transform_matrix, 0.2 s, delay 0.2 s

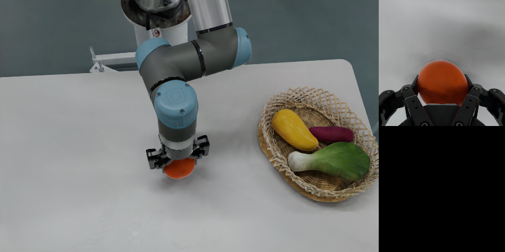R 510 290 40, 0 0 -100, -62 79 -1, 75. Camera 855 461 973, -43 -18 -89, -39 92 0
matrix: -0.788 -0.616 0.003 0.510 -0.616 0.788 -0.004 0.290 0.000 -0.005 -1.000 0.040; gripper: 0.075

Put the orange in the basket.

matrix: -0.797 -0.603 0.004 0.506 -0.603 0.797 -0.004 0.299 0.000 -0.005 -1.000 0.045; gripper: 0.035
